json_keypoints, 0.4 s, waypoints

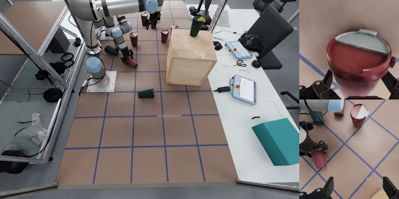R 462 -63 351, -20 21 -96, 73 68 0, 89. L 254 -154 42, 25 -16 -95, 56 83 0, 88. Camera 422 -1121 993, 2 48 -87, 100 -2 1
{"right": {"points": [486.8, -89.0, 465.6, 422.7, -100.5, 351.1, 502.1, -26.4, 350.7]}, "left": {"points": [223.1, -133.9, 156.4, 283.8, -108.7, 42.3, 223.6, -198.6, 41.8]}}

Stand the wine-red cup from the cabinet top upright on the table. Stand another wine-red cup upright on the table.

{"right": {"points": [486.6, -89.0, 465.7, 422.6, -100.5, 351.1, 502.0, -26.4, 350.8]}, "left": {"points": [224.4, -132.5, 153.4, 273.3, -125.2, 38.9, 235.7, -181.2, 39.2]}}
